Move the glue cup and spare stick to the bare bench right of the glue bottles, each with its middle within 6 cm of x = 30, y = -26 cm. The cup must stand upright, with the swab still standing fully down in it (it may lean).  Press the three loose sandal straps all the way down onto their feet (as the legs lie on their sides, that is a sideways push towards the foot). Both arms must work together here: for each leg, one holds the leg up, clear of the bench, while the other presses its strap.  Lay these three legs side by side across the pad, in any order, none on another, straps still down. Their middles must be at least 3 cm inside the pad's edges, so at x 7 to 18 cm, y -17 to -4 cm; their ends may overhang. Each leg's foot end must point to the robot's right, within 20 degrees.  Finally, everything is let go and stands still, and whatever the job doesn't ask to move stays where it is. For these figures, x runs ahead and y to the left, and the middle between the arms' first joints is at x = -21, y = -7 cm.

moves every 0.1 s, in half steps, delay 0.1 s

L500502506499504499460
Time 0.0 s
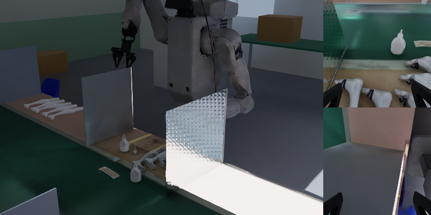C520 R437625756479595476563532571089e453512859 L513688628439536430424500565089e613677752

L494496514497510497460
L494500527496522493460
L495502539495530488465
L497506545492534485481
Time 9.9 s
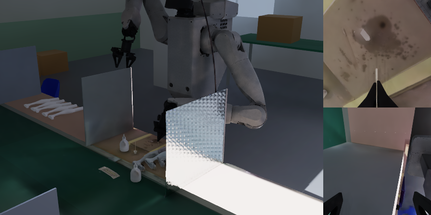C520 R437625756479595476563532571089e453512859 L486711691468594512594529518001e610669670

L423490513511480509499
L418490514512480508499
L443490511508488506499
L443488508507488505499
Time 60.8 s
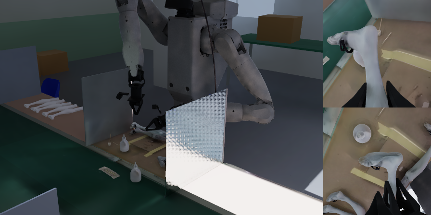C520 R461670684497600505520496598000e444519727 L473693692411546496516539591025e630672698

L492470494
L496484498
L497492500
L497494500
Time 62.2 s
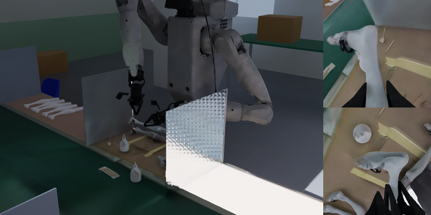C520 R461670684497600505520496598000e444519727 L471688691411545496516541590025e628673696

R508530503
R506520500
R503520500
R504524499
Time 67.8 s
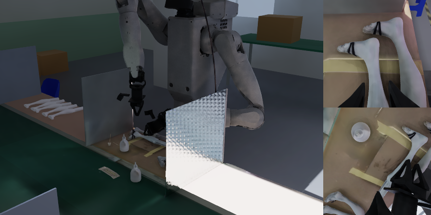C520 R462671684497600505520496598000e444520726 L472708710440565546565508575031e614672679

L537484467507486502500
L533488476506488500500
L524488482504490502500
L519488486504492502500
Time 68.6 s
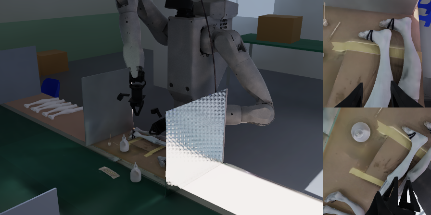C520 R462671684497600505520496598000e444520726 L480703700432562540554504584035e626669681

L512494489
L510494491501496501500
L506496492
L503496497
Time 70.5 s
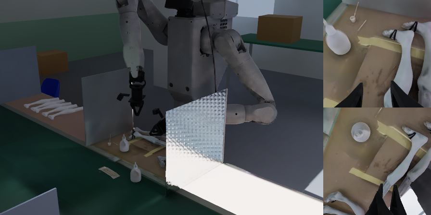C520 R462671684497600505520496598000e444520726 L480699688423558527537505593035e630670689

L512504438506464500500e507518574
L524510433506462500500e510514580
L535516431506460497500e509512583
L546522432506460495500e509508583
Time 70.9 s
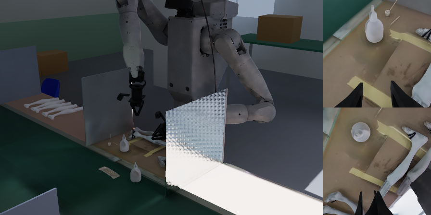C520 R462671684497600505520496598000e444520726 L483700673418557507511504599035e631672702

L557524435507462493500e509504583
L566528439507464493500e510500577
L567530446505466493500e509498573
L566530457505470493500e508496563
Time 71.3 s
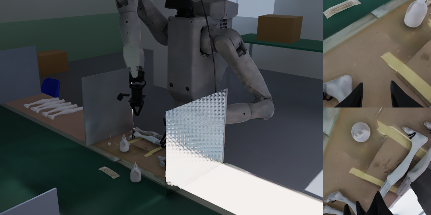C520 R462671684497600505520496598000e444520726 L495704657421560487484502599035e634673716

L559526466505476493500e505496554
L545520476503482495500e503496540
L526512487502488496500e500498524
L510506496e498500513
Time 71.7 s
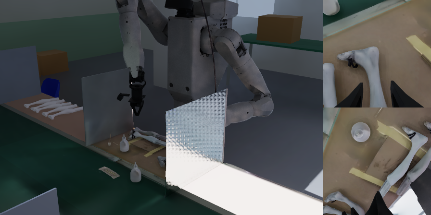C520 R462671684497600505520496598000e444520726 L507708650427564475468502595035e635672726

hold
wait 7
L499510501
L500520503500502500500
L500530503
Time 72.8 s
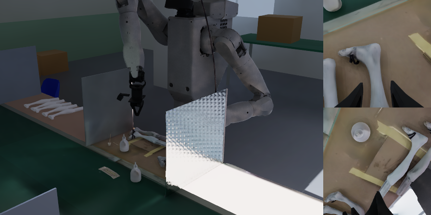C520 R462671684497600505520496598000e444520726 L507709650428564475468501595035e635672727

L500540503
L499536501
L500528500
L500514500500502500464
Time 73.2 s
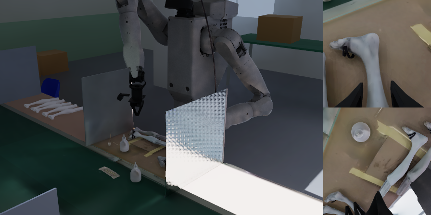C520 R462671684497600505520496598000e444520726 L507716651428565476469500595035e635672727

L499506499500502500464
L499502499500500500477
L499502499500500500478
L500502500500500500478
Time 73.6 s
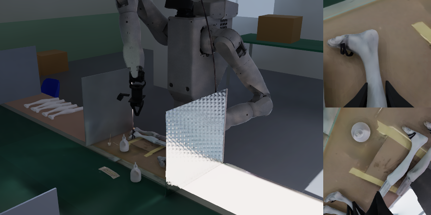C520 R462671684497600505520496598000e444520726 L507717651428565476469500595022e634672727

L500502500500500500478
L499492499
L500482500
L496458504499502501490
L490442509497504503490
L474434525491512505490
L464438540486516505490
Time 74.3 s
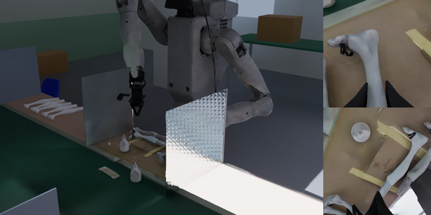C520 R462671684497600505520496598000e444520726 L505710652427564477470501595022e635672727

L456456553484520506490
L453468553483522508490
L458478543483520508490
L456478544483518508490
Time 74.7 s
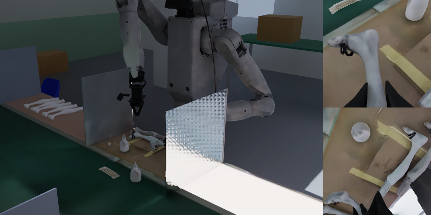C520 R462671684497600505520496598000e444520726 L497703664422560481484510598022e636672723

L453476547481520509490
L455476546484520509490
L455476543483518508490
L452478543481518509490
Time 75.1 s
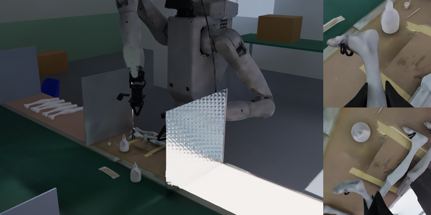C520 R462671684497600505520496598000e444520726 L488701674417554486497520598022e635672719

L452478545483520508490
L454476541483518508490
L455474537483516508490
L460474533485514508490
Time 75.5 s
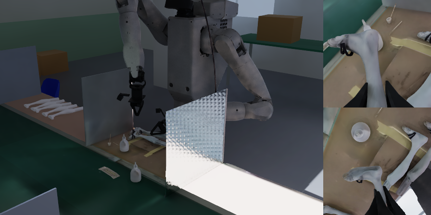C520 R462671684497600505520496598000e444520726 L479697684413549491508532594022e632674715

L476482518491510505490
L475472517493508504490
L468460521490510504490
L471456518493508504490
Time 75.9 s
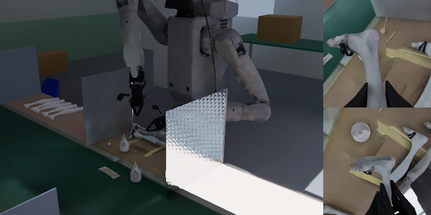C520 R462671684497600505520496598000e444520726 L472693690412547495516539591022e628675711

L482456500496502504490
L492474494
L496486498
L499492501
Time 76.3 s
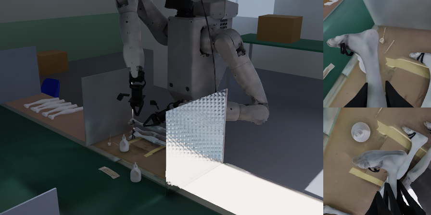C520 R462671684497600505520496598000e444520726 L470688691411545496517541590022e626676709

L499492501
L499494501
L497494500
L499496501
L500496500
hold
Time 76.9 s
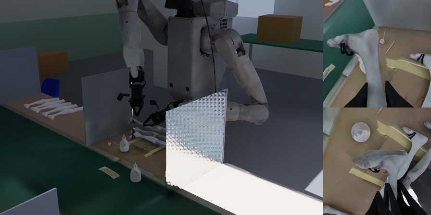C520 R462671684497600505520496598000e444520726 L470688691411545496516541590022e625677709

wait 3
R501512501
R503524500
R504532502
R504536504
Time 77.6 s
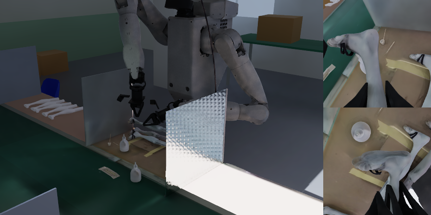C520 R463674684497600505520496598000e444522725 L470688691411545496516541590022e625677709

R504530504
R499528501
R492528497
R483518499
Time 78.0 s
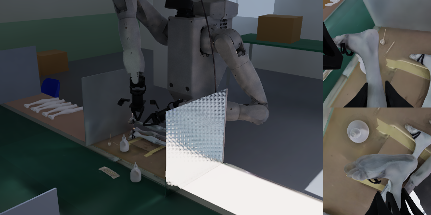C520 R462680684497600505521496598000e443526722 L470688691411545496516541590022e625677709

R480508505
R478500509
R477498510
R474494510
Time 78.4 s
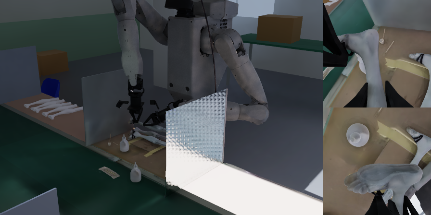C520 R461681685499600505519495598000e442528722 L470688691411545496517540590022e625677709

R473492508
R473490508 L500496497
R474490507 L500496497
R487484501 L500498497
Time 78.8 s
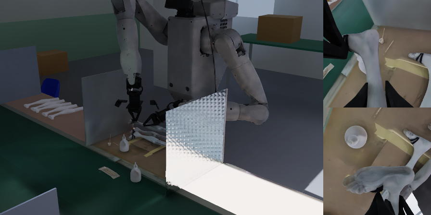C520 R460680686500600506519495598000e441526723 L470688692411545496517540590022e625677709

R499476493
R512460489
R526450487
R521436497 L500502503
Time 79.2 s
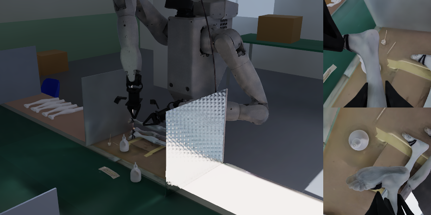C520 R459675685497600506520495598000e443522726 L470687691410544495516541590022e625677709

R504426504 L500502503
R494410514499500501530
R491398516497502500530
R494432508497502500523e501454555
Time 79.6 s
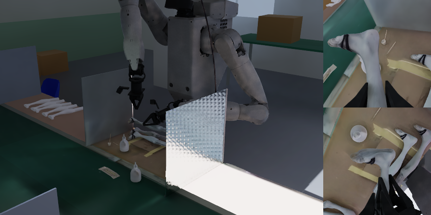C520 R461658688496600507520494598025e446511733 L470687691410544495516541590022e625677709

R496474498497500500505e493486525
hold
R501504504
hold
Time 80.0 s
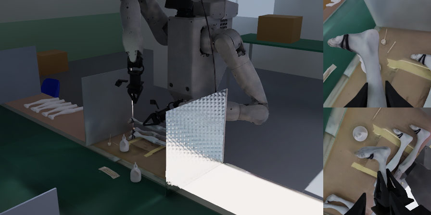C520 R461654687497600505521496598029e446506739 L470687691411544495516541590022e625677709

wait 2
L499508501501506499490
L497518500503510495490
L495532494505516488490
L493544490505524482490
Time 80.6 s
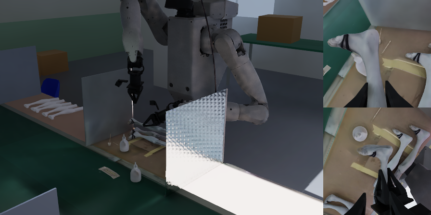C520 R461654687497600505520496598029e446507739 L470690692412548501522538590022e625676706

L495542491508528482490
L496536493510528481490
L500528503512528481490
L502520509514528480490
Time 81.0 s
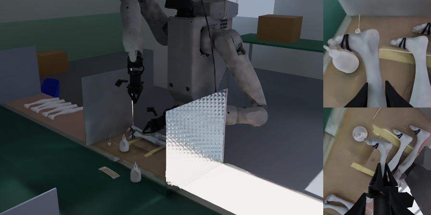C520 R461654687497600505520496598029e446507739 L470700693422559523544526586021e620676695

L503520506512526481490
L501524504512526484490
L500538500509518489490
L497552497506512492490
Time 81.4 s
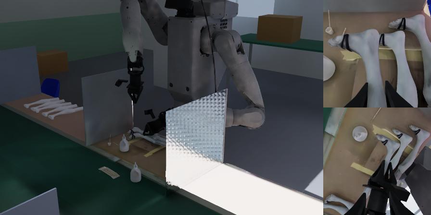C520 R461654687497600505520496598029e446507739 L471704696437564543563510577021e614675685

L499554499502506496490
L500552503
L497532503
L496518501
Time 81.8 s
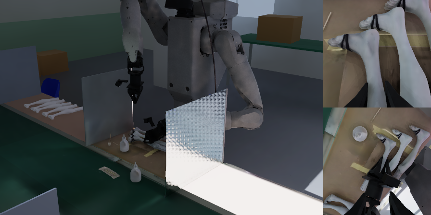C520 R461654687497600505520496598029e446507739 L472715696441566547566507575021e612675684

L497508500500500500514
L499508499500498500507
L500508500500498500505
L501506501
